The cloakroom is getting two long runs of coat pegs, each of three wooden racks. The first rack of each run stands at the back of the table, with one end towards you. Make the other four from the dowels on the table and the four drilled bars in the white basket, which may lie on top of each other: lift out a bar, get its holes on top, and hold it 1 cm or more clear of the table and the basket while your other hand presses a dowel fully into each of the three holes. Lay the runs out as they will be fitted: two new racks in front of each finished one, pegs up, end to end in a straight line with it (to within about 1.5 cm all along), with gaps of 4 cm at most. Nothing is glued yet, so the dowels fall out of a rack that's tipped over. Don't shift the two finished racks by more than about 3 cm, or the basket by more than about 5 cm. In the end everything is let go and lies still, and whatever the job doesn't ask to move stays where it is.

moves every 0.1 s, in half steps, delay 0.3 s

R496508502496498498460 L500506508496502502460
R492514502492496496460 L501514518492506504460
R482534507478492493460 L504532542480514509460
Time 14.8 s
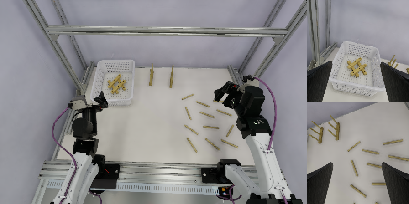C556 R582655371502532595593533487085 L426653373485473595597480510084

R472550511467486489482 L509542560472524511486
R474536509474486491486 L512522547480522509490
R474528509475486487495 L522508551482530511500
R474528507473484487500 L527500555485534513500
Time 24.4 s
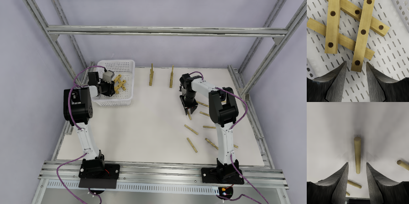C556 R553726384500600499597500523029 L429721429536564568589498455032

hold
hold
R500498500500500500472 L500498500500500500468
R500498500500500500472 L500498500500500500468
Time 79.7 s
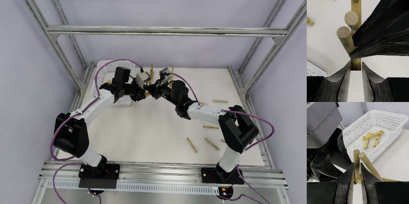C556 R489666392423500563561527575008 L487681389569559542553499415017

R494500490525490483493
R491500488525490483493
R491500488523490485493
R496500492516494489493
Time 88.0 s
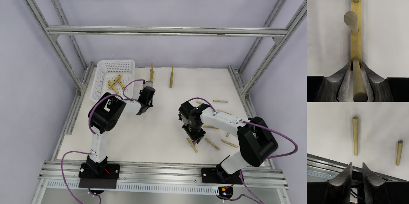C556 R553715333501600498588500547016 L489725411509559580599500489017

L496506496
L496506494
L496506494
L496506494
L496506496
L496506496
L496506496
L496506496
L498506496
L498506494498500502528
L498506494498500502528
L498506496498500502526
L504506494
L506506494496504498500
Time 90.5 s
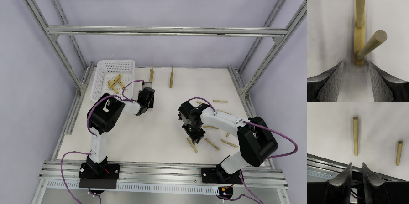C556 R553715333501600498588500547016 L487725406507563577599503488044

L515320529523494487500
L518356533523494487500
L515338529521494487500
L517360531523494487500
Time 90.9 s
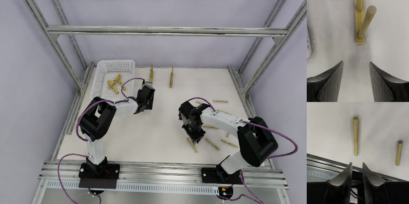C556 R553715333501600498588500547016 L486713400507568573599505486044

L508332534525494487500
L508352536527494485500
L498330538527492485500
L498352536527494485500
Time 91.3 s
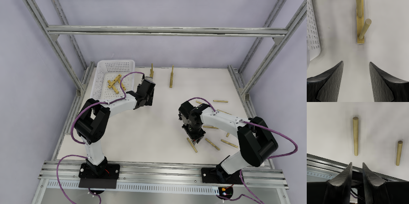C556 R553715333501600498588500547016 L486704399506569572599506485044

L474366551527494487500
L449382564529492487500
L427392577527492487500
L422394586530494489500
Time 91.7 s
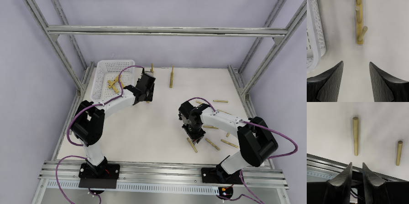C556 R553715333501600498588500547016 L486694400508569572599504485044

L428392587534498488500
L432390589536500488500
L459390576537502488500
L460390582540502490500
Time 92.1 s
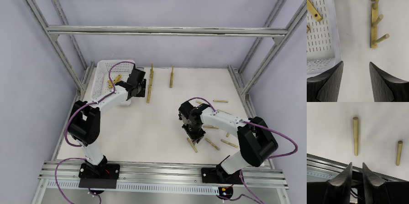C556 R553715333501600498588500547016 L472694406505571570599503489044

L456392588542502490500
L440394599544500490500
L450396594542498492500
L448408594542500494500
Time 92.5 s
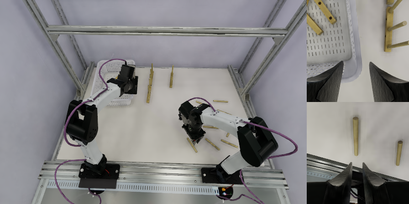C556 R553715333501600498588500547016 L464694409507572569599502488044

L452420596540502496500
L441432603538502496500
L448430592538500496500
L444432595538498498500
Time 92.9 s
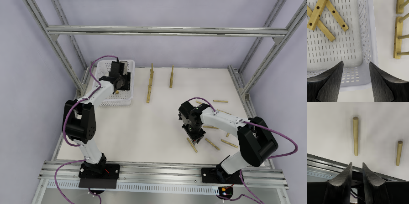C556 R553715333501600498588500547016 L455692415508570571599499489044

L448432596540502498500
L437442605540502498500
L423452610540500500500
L419454608540498502500
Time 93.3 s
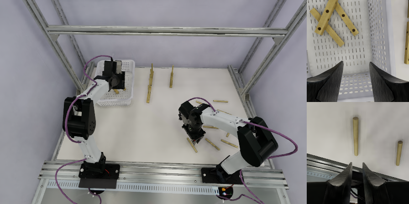C556 R553715333501600498588500547016 L446696420509570571599497490044

L423450610542500502500
L448432598544502504500
L448436598544502504500
L444444599542502506500
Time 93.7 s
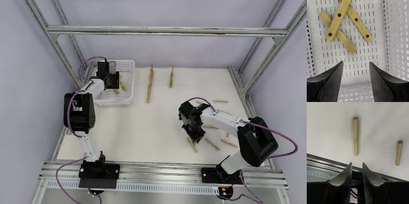C556 R553715333501600498588500547016 L435704426509571570600495492044

L444450599542502506500
L448464590540500506500
L460464580538498506500
L473456575540500508500
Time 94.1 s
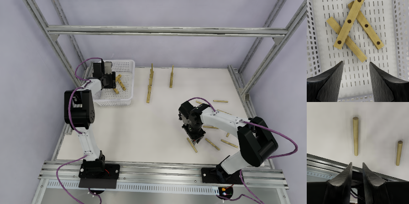C556 R553715333501600498588500547016 L429709431511569572599494491044

L479458567538500508500
L479462559534500508500
L480466553532498507500
L478464551530498507500
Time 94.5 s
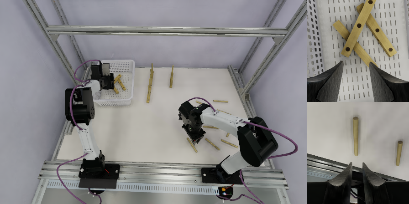C556 R553715333501600498588500547016 L426714435511567574599494490044

L478462551530498507500
L478454551530498507500
L478454551530496507500
L478456551530496509500
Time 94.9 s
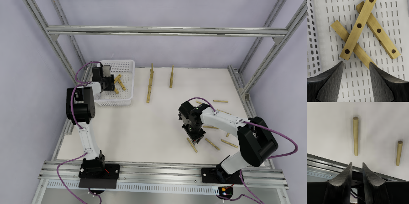C556 R553715333501600498588500547016 L426718435512566574599494490044

L478460549530496509500
L478456549530496507500
L478450549530496507500
L476442551530496507500
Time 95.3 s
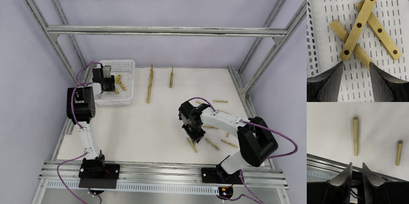C556 R553715333501600498588500547016 L427720435512566575599494489044

L478440551530496507500
L478442549528496507500
L478442549528496507500
L478444547526496507500
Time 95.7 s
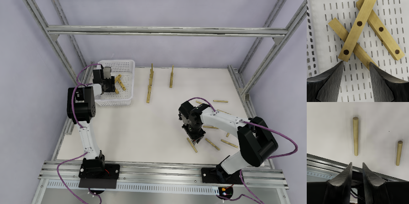C556 R553715333501600498588500547016 L427721435512565575599494489044

L482448543524496507500
L486454537520498507500
L491460532518498505500
L495468522512498503500
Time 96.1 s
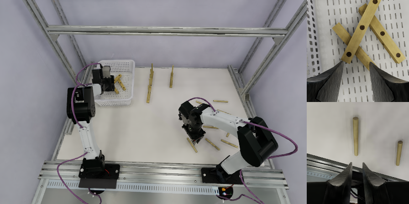C556 R553715333501600498588500547016 L425719438511562578599495490044

L497482512506498502500
L500494502
hold
L502502496
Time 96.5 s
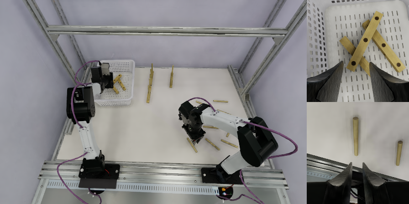C556 R553715333501600498588500547016 L424714442509556583600498490044

L504502496
L504502496
L504502496
L504502496
L504502496
L504502496
L502502496
R500516500500500500513 L500506498498498498500
R500530500500500500513 L498512500500494498500
R500546498500500500509 L498518500500494498500
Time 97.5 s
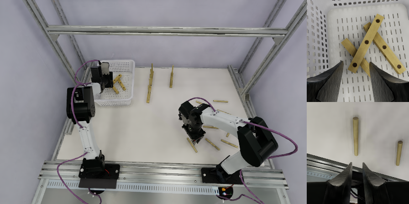C556 R553715333501600498588500547016 L423714442508555583600499491044

R504556492 L498522500500494498500
R507562486494500496500 L498526500500494498500
R507558488494502494500 L500530500500494498500
R506550490494502496500 L500536498
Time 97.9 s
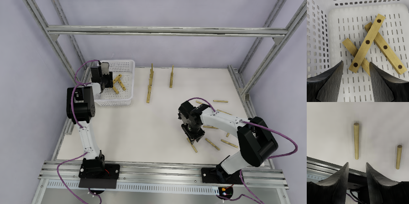C556 R552717334499600501588501547028 L423714442507555583600499492044

R507546488494502496500 L500540496498496496500
R507542486494500496500 L502546494496496496500
R509538484494500494500 L502546492494498496500
R511532483494500494500 L502550490494498496500
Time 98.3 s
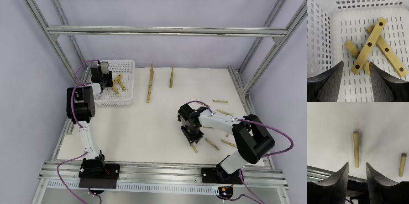C556 R551722335498600502589501546028 L422713443505554584600500493044

R511526481492500494500 L502552490496498496500
R513524479492500494500 L504548490496498496500
R513522479492500494500 L504546490496498496500
R513522479492500492500 L504540492496498496500
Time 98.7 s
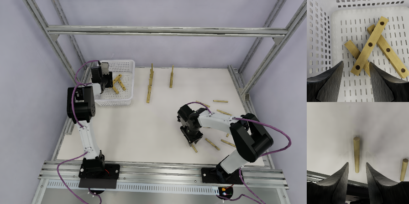C556 R551724335498600502589501546028 L422714443505554584600500494044

R513520479492500494500 L502534492496498496500
R507512488494500496500 L502534492496498496500
R502504494 L502536492496498496500
L504534492494498496500
